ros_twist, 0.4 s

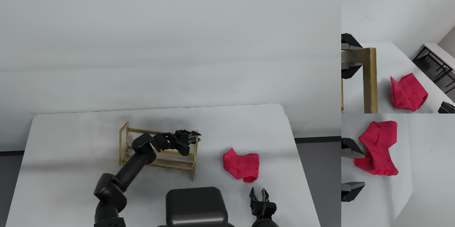R 235 -382 83, 92 -16 -36, -18 -98 0, 44. L 501 -88 190, 25 -88 -39, -68 13 -72, 20. Camera 33 54 1348, 47 -1 -88, -4 -100 -1

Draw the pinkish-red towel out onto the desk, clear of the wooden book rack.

right_twist: {linear: {x: 0.001, y: 0.001, z: 0.001}, angular: {x: 0.00, y: 0.00, z: 0.00}}
right_gripper: {position: 0.045}
left_twist: {linear: {x: -0.002, y: 0.003, z: -0.008}, angular: {x: 0.01, y: 0.00, z: 0.00}}
left_gripper: {position: 0.059}
